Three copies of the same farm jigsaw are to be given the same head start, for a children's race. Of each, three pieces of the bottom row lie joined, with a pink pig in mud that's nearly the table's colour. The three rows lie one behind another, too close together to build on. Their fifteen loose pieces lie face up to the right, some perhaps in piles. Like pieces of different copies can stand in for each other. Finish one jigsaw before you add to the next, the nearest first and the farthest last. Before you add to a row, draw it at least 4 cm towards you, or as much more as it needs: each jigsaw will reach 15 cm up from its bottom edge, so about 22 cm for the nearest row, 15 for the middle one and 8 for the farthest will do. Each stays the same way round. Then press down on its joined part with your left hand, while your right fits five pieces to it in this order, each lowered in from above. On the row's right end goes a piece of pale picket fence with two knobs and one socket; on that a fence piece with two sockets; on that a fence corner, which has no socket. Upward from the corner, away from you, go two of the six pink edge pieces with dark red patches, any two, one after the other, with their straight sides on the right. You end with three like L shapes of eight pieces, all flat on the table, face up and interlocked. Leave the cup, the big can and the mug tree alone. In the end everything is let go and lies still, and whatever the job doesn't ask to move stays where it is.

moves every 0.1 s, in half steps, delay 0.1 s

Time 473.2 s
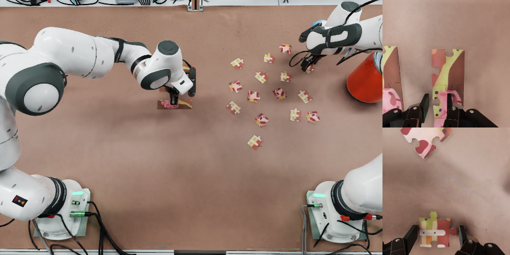C569 R640760429500600500582500557065e639621337 L481760383500600496500496400030e406621329

L494500492
L494500492
L494500494
L496500496
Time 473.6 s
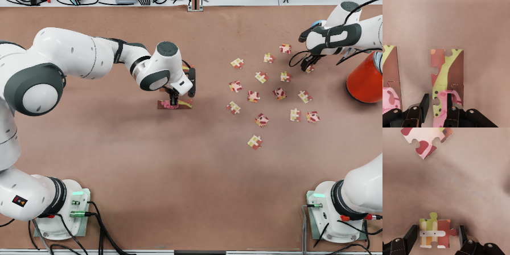C569 R640760429500600500582500557065e639621337 L481760382501600496500496400030e406620329

L496500498
hold
hold
hold
R502498500500502500477
